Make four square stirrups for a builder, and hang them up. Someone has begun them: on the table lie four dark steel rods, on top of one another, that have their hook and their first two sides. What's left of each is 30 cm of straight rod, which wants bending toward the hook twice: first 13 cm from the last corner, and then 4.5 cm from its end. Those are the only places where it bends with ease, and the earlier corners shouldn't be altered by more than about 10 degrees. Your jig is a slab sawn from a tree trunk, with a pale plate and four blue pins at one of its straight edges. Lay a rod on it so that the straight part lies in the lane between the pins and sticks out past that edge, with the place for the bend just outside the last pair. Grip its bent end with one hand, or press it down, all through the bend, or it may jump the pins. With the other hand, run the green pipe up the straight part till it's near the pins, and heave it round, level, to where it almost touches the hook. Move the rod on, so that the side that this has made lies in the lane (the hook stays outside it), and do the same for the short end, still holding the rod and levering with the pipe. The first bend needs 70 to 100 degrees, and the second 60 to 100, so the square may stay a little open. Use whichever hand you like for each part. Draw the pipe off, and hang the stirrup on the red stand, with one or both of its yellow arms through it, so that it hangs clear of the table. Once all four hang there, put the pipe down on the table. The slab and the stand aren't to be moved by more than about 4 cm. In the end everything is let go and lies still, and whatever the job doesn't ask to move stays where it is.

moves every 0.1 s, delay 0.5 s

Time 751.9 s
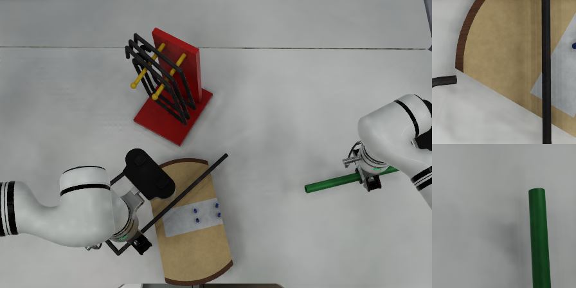C570 R579705306521598504523500403018e583619255 L463699275500600500566500425008e414598266

L514498505500506500492e511504501
L511498504500505500492e509505500
L510499505501506500492
L511499505501505499492
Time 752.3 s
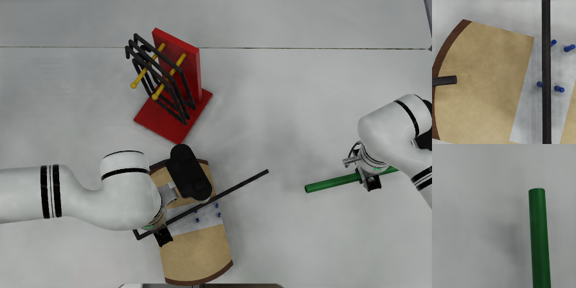C570 R579705306521598504523500403018e583619255 L474698279499600500544500410008e424598270

L509498504501505499492
L508498504500504499492
L508498503500503500492
L508499503500503500492
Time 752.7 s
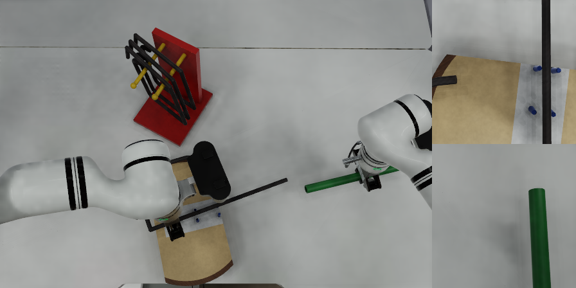C570 R579705306521598504523500403018e583619255 L480698281499600499534499406008e430599271

L508499502500504499492
L506498503
L505498502
L503499501
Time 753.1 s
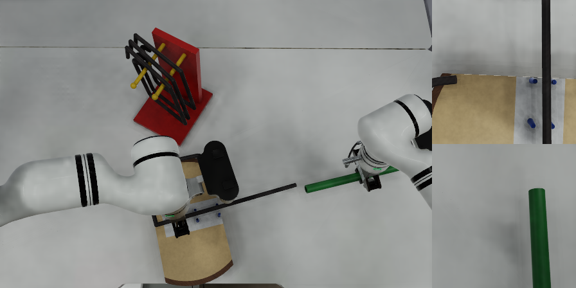C570 R579705306521598504523500403018e583619255 L482698283499600499527500404008e433599271

L502499500
L502499501
L502499501
hold
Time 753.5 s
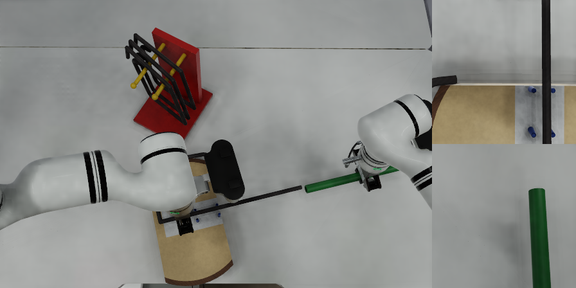C570 R579705306521598504523500403018e583619255 L484698284499600499524499403008e436599272

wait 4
L500506500
R499501500 L500511500
R499501500500500501490 L499512499501501500492
L499507498
L500506498
L499507499
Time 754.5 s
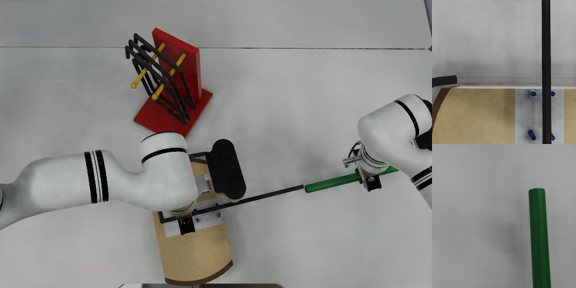C570 R579705306521598504523500403018e583619255 L485698284500600500524500403008e436599272

L499508499
L499507499
L499506499
L498506499
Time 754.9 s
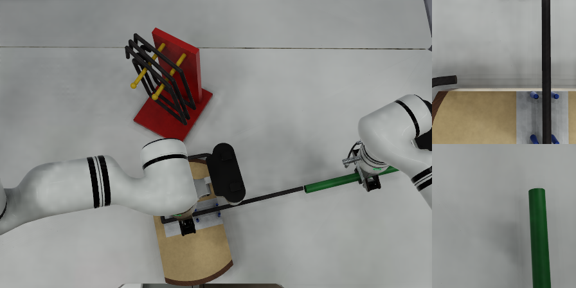C570 R579705306520598504523500403018e583619255 L485701284501600501523501403008e436600271

L498506499
L499504499
L499503499
L499502499
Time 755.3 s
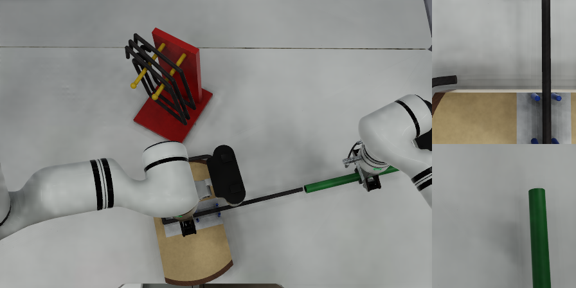C570 R579705306520598505523500403018e583619254 L486703284501600501523501403008e437602271

L499502499
L498501500
L498501500
hold
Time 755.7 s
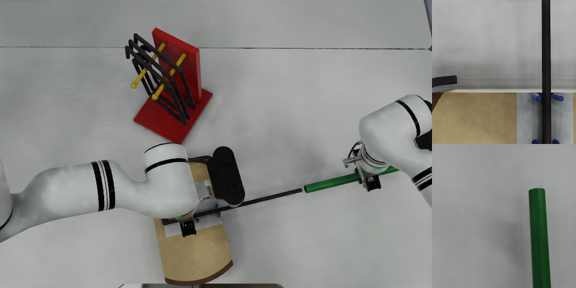C570 R579705306520598504523500403018e583619254 L485704284501600501523501403008e437602270

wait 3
R499498499
R497497499
R494498498
R492499498
R489500497
R487500497
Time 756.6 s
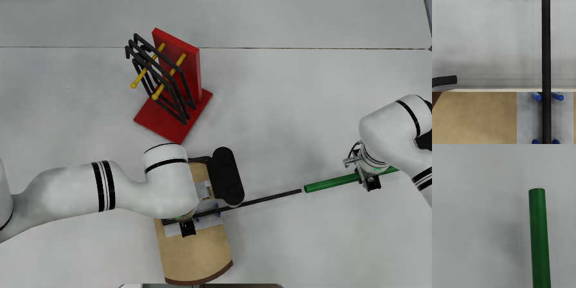C570 R579705306520598504523500403018e583619254 L485705284501600501523500403008e437603270

R476500495
R466500493
R460500492
R476499496
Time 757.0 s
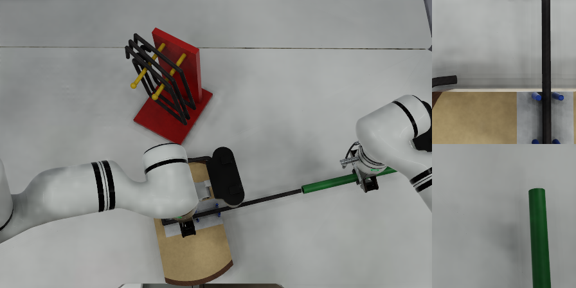C570 R576704305520598504522500402018e582619254 L485705284501600501523500403008e437603270

R476499496 L500500501
R471500493
R460500492e475509501
R476499496e483506500
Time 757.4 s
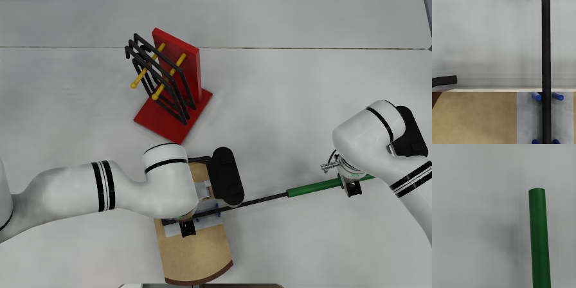C570 R567705303520598504521500402018e578621255 L485705284500600501523500403008e437603270

R475500495
R470499493
R460500491
R476500495
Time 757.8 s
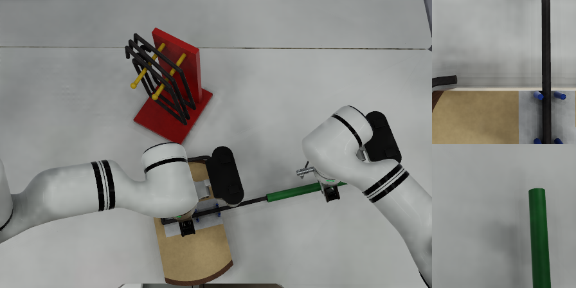C570 R555705300520598504522500402018e571623256 L485705284500600501523501403008e437603270

R484500505503492501490
R486499514506486501490
R485499519508482503490e510498501
R486499521508481504490e515497500
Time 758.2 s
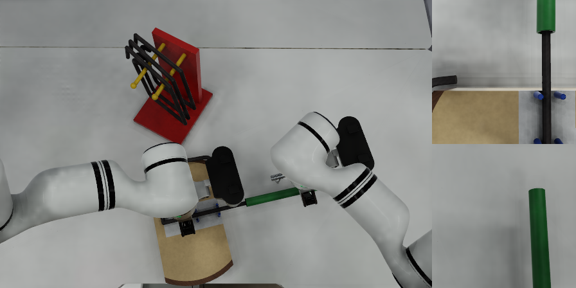C570 R545705298520598504522500402018e565624256 L485705284500600501523501403008e437603270

R489500520507482504490
R488500519507483505490
R486500518507483505490
R485499517506482505490
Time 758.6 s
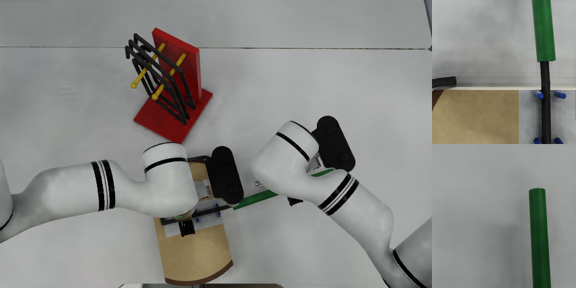C570 R537705302516598514539507408018e563625256 L485705284500600501523500403008e437603270

R483499516506482506490
R482499515506483506490
R481500514505482507490
R479500513504482507490
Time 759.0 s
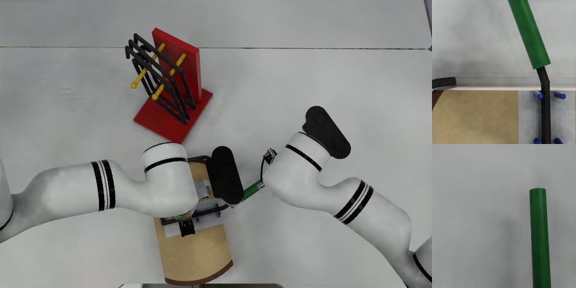C570 R533705309507597525558517420018e569624256 L485705284500600501523500403008e437603270

R479499512502482504490
R478499511501481502490
R475498510501481501490e487494511
R474498508500481501490e483494511
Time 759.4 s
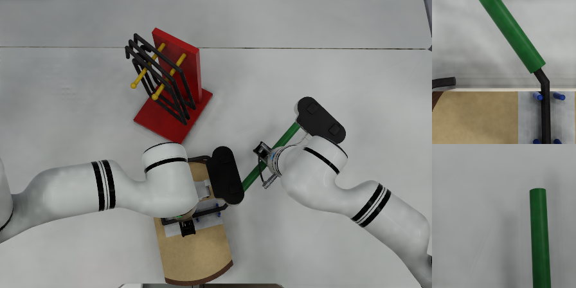C570 R527705316491594533575528440018e573624254 L485705284500600501523500403008e437603270

R482499504500489501490 L498500501
R484499502500491501490 L498500501
R481498502500487500490
R481498502500488500490
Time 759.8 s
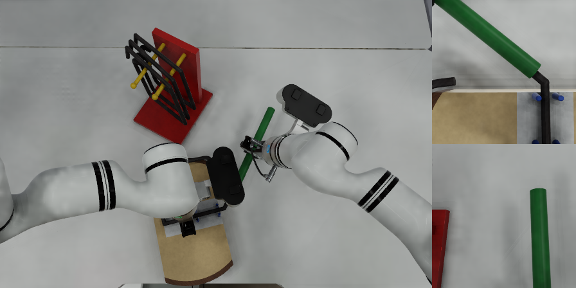C570 R519705321478592531587533463018e574621257 L485705284501600501523500403008e437603270

R487498500500493501490
R488499499500494501490
R487499499500493500490
R488499499500493500490
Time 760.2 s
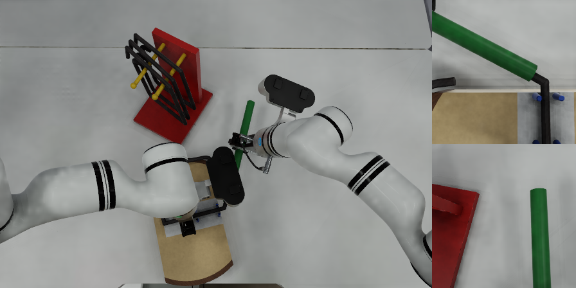C570 R513705323472592526592534480018e569619260 L485705284501600501523500403008e437603270

R489498499500494501490
R491499499500495501490
R491499498500495500490
R490499498500495500490
